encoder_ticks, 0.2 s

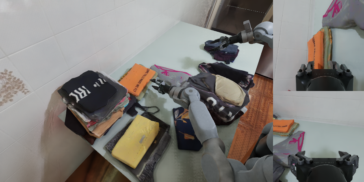R joints -71 36 43 90 32 -34 -39, 550 -473 190, 77 30 -56, 36 -93 1, 102. L joints 48 -86 11 -72 62 38 10, 669 -18 59, 93 -8 -36, -36 -11 -92, 50. Camera 247 535 755, 48 -46 -75, -70 -72 0
1235,2455,2542,3067,2414,1666,1607,102,2599,1069,2177,1225,2752,2477,2165,50

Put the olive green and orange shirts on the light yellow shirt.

1235,2455,2542,3067,2414,1666,1607,102,2606,1062,2170,1256,2745,2459,2126,72
